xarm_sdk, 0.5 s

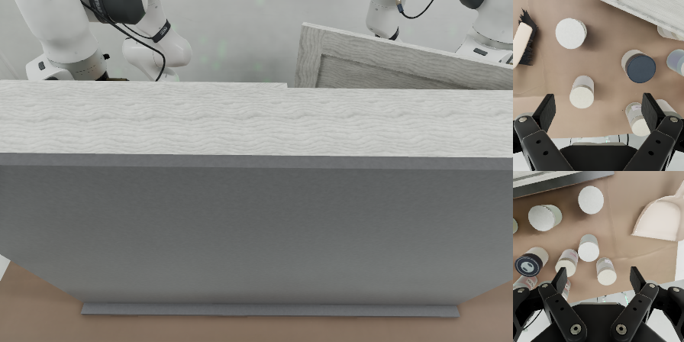R 546 -370 363, -4 -6 -100, -20 -98 7, 87. L 540 388 390, 3 -3 -100, -2 -100 3, 88. Camera 1055 -30 879, -60 0 -80, -1 100 1
right.set_servo_cartesian([545.7, -369.9, 362.6, 176.1, 1.8, -11.7])
right.set_gripper_position(844)
left.set_servo_cartesian([539.5, 387.8, 389.7, 178.1, -1.6, -0.9])
left.set_gripper_position(850)

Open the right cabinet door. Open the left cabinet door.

right.set_servo_cartesian([568.1, -314.2, 374.8, 176.8, -6.7, -3.0])
right.set_gripper_position(436)
left.set_servo_cartesian([516.5, 356.5, 388.8, 178.5, -11.0, -8.1])
left.set_gripper_position(433)
